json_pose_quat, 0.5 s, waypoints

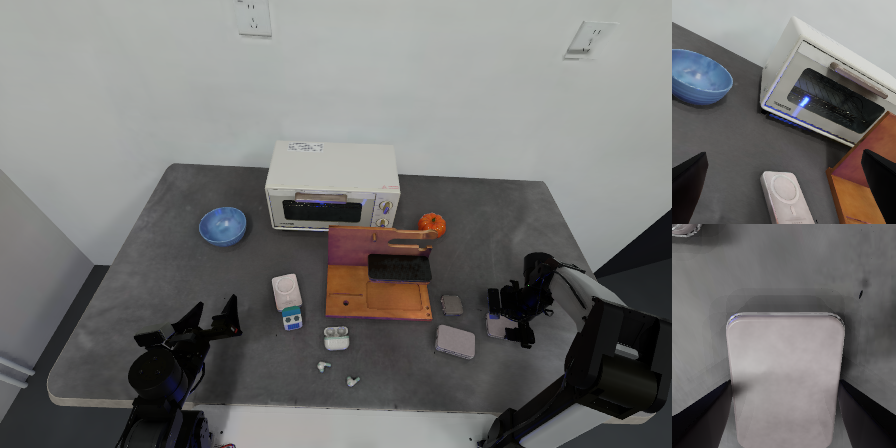R 271 -402 23, 0 -1 -100, 98 -18 0, 60. L 227 276 186, 98 -14 -16, -4 -87 50, 88. Camera -70 46 812, 64 -1 -77, 2 -100 3
{"right": {"position": [0.271, -0.402, 0.023], "rotation": [0.004, 0.768, 0.640, -0.004], "gripper": 0.060}, "left": {"position": [0.227, 0.276, 0.186], "rotation": [0.213, 0.749, 0.144, 0.611], "gripper": 0.088}}

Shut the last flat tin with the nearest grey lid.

{"right": {"position": [0.264, -0.380, 0.059], "rotation": [0.007, 0.774, 0.633, -0.005], "gripper": 0.018}, "left": {"position": [0.227, 0.275, 0.187]}}
